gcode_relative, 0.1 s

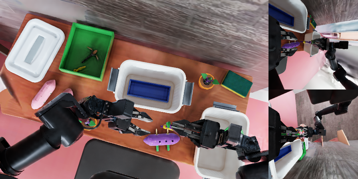R 264 -90 229, -1 99 -12, 99 0 -11, 6. L 243 -1 183, -2 -86 -51, -99 -6 14, 33. Camera 203 27 1049, 17 5 -99, 27 -96 0

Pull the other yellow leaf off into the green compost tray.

T1 G91 G1 X-0.4 Y0.0 Z0.7 A-0.1 B-0.2 C0.0 S0.0
T2 G91 G1 X3.5 Y0.5 Z6.7 A-0.7 B0.2 C-1.1 S30.3
